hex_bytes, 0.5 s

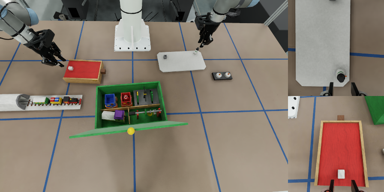R -436 598 473, 34 94 0, -1 0 -100, 37. L 410 603 669, 0 100 0, -11 0 99, 38. Camera 707, 4 91 42, 100 -5 0

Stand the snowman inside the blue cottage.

8008008008008008009168067FE89D80080080091C
